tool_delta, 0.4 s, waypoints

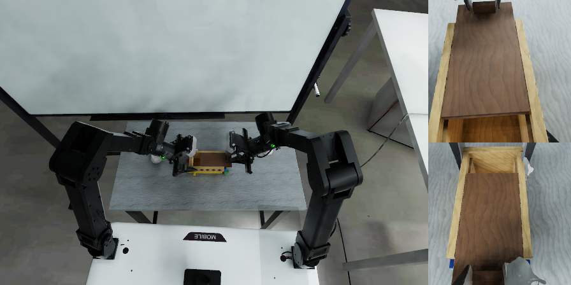R 69 782 403, -75 66 -2, -1 2 100, 22. L -60 809 403, 80 59 -1, -1 -1 -100, 72. Camera 817, 1 86 51, 100 -1 0

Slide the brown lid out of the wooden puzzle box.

R451499446499498501495 L494500501501498499494
